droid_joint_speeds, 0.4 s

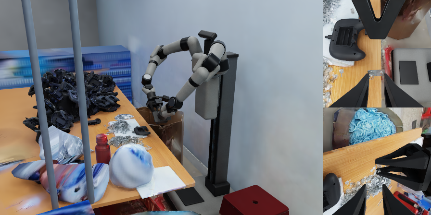R joints -62 47 -83 -106 -44 -30 -14, 346 21 150, 2 70 -71, 2 71 70, 20. L joints -80 47 -113 -92 49 -17 -29, 348 77 112, 1 -71 -71, -100 0 -1, 19. Camera 933 1689 832, -33 -88 -34, -94 35 0

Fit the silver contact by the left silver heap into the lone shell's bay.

[0.04, -0.13, 0.00, 0.07, -0.03, 0.02, -0.03, 0.78, 0.03, 0.04, 0.06, -0.04, -0.05, 0.06, 0.00, 0.86]
